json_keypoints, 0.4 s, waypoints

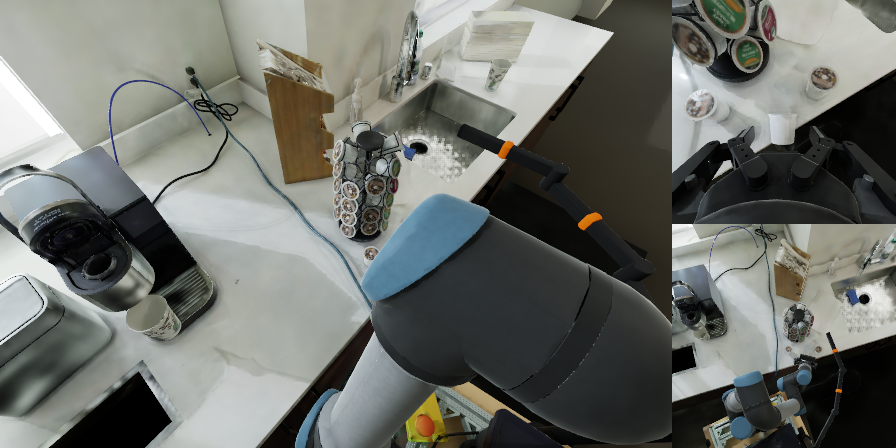R 215 -490 34, 40 -30 -87, -61 -79 -1, 85. Camera 151 1 817, 33 -47 -82, -81 -58 0
{"arm": {"points": [166.6, -453.9, 137.9, 246.8, -448.2, 34.5, 183.0, -531.5, 33.7]}}

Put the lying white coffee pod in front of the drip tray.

{"arm": {"points": [169.6, -457.0, 134.5, 249.6, -451.7, 30.9, 185.9, -535.1, 30.6]}}
